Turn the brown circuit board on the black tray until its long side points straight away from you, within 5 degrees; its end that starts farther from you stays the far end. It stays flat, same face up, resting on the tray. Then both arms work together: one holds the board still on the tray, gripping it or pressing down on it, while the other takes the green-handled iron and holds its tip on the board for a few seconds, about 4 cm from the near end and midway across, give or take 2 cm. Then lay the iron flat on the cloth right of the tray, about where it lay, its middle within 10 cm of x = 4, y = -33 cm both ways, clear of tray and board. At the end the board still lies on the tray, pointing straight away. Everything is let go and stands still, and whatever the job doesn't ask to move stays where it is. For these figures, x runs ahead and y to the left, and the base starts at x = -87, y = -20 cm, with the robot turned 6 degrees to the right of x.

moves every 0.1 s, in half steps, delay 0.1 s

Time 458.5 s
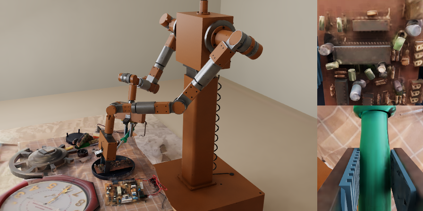C520 R462705692487596476411499545020e496664776 L437725642486599494462500593071e525644641 E500545

R500514515491518505490
R493516516488528508490
R499522517485530509490
R495522517487530510490
R494524519490530509490
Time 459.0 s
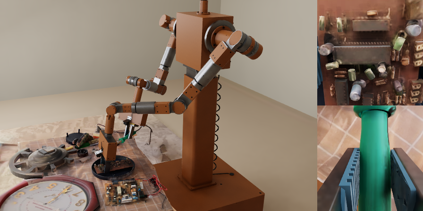C520 R460710696473592470424499566020e507669785 L437725642486599494462500593071e525644641 E500545

R491522516489530510490
R498514510493516506490
R494514508496516505490
R485516509494528508490
R492512508498518505490
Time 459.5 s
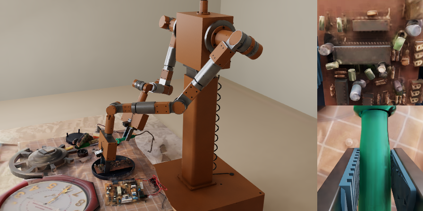C520 R456714700458586472443499582020e516671790 L437725642486599494462500593071e525644641 E500545

R493514506498516505490
R484516506494524508490
R489514504496520505490
R490512502498516504490
R488512501498518504490
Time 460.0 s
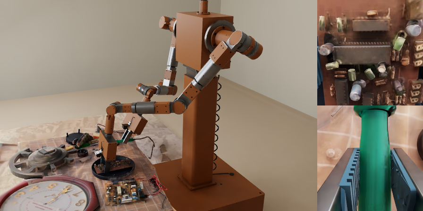C520 R453717701449583477458499591020e522671788 L437725642486599494462500593071e525644641 E500545

R488512501497518503490
R491512500497514501490
R494512499499510502490
R494512499499508502490
R496512500500506500490
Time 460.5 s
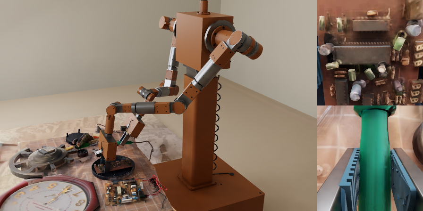C520 R451721702445582482469500595020e524670785 L437725642486599494462500593071e525644641 E500545

R496510500500506500490
R494508499499506502490
R496506498
R498506499
R500508500
